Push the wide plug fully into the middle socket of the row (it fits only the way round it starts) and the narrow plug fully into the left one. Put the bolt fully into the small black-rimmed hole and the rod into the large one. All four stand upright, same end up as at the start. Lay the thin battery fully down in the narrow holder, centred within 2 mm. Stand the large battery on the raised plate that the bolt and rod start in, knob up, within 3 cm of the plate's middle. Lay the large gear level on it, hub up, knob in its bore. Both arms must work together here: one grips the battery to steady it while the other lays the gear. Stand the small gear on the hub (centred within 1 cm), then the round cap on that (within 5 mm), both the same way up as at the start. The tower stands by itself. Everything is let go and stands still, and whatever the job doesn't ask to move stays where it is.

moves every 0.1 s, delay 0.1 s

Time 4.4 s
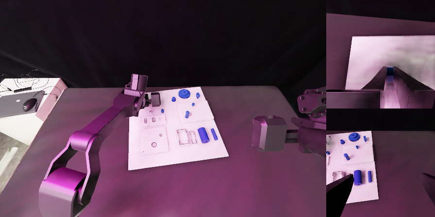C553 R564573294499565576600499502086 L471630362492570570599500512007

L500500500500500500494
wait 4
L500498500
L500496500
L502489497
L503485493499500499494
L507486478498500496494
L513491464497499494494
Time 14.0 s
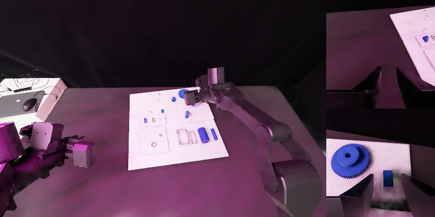C553 R540630369482568571597500524034 L434598297510563577599500487020

hold
hold
R499500500500499500471
R499500500500499500471
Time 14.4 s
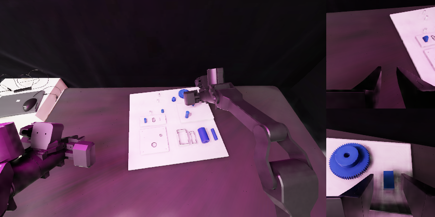C553 R539631370482568571597500524020 L434598297510563577599500487020

R499500500501500500486
hold
hold
hold
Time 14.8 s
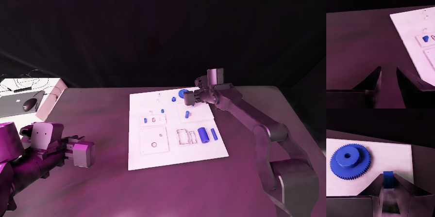C553 R539631370482567572597500525010 L434598297510563577599500487020

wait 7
R500498500
R501496500
R498490499
R495484499
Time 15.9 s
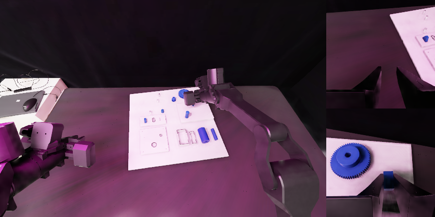C553 R539630370482568571597500525010 L434598297510563577599500487020

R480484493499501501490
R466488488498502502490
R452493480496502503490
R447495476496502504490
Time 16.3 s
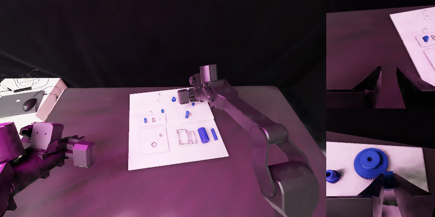C553 R530626366482569570597501523010 L434598297510563577599500487020

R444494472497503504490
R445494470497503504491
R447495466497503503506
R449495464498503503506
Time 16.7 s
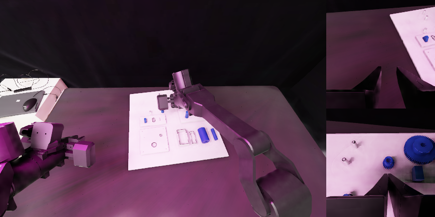C553 R507624354481572567598507520000 L434598297510563577599500487020

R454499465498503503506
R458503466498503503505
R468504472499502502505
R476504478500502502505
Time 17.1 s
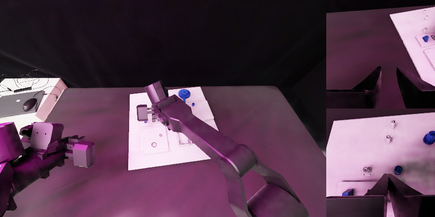C553 R490624340482573565598510516000 L434598297510563577599500487020

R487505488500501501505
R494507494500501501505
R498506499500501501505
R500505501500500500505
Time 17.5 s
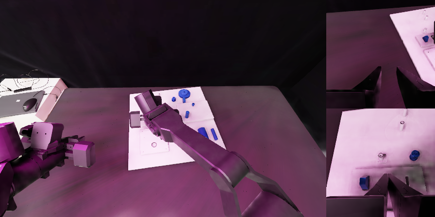C553 R485627335482573566598512514000 L434598297510563577599500487020

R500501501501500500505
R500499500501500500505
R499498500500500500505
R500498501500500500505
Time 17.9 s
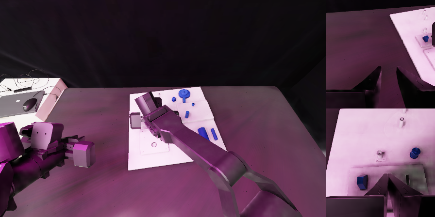C553 R485628335482573566598511514000 L434598297510563577599500487020

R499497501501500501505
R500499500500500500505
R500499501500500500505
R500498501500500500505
